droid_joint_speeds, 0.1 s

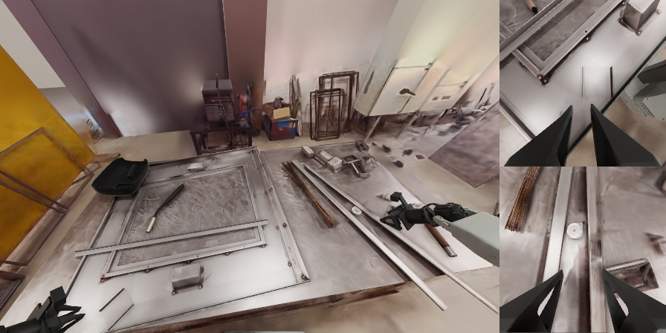R joints 2 -72 17 84 -42 -29 35, 538 -559 82, 46 29 -84, 52 -85 0, 63. L joints -44 25 52 -106 -10 16 79, 206 607 83, 43 -31 -85, -59 -81 0, 28. Torso joints -314. Base. Camera 156 60 750, 74 1 -67, 1 -100 -1

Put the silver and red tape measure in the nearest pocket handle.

[0.00, -0.01, 0.02, 0.03, 0.04, 0.01, 0.02, 0.30, 0.00, 0.00, 0.00, 0.00, 0.00, 0.00, 0.00, 0.69, 0.000, 0.000, 0.000, 0.00]
